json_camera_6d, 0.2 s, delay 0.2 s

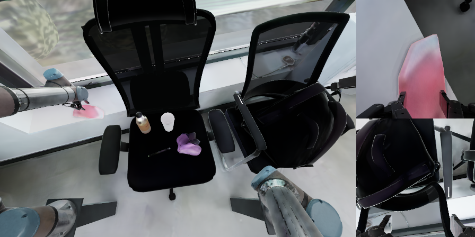R 533 -102 451, 1 -1 100, -100 3 1, 88. L -671 -90 1025, -1 47 88, -19 86 -47, 54. Camera 950, 0 -47 -88
{"right": {"position": [0.533, -0.102, 0.451], "rotation": [0.029, 0.999, 0.014, -1.000, 0.029, 0.007], "gripper": 0.088}, "left": {"position": [-0.671, -0.090, 1.025], "rotation": [0.981, 0.176, -0.083, -0.194, 0.863, -0.466], "gripper": 0.054}}

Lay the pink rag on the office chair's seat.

{"right": {"position": [0.533, -0.102, 0.451], "rotation": [0.029, 0.999, 0.014, -1.000, 0.029, 0.007], "gripper": 0.088}, "left": {"position": [-0.707, -0.070, 1.060], "rotation": [0.994, 0.101, -0.048, -0.112, 0.875, -0.471], "gripper": 0.054}}
